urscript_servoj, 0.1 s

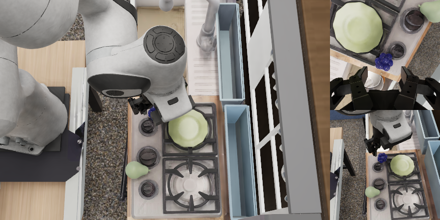R joints 9 -12 -7 -171 -3 156 25, 300 16 80, -6 0 -100, -90 -43 5, 60. Camera 318 -285 1027, 0 29 -96, 100 -1 0
servoj([0.1499, -0.2162, -0.1191, -2.9922, -0.0570, 2.7207, 0.4297])
rq_move(76)

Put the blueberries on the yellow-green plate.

servoj([0.1615, -0.0863, -0.1210, -2.9872, -0.0242, 2.8488, 0.4082])
rq_move(74)
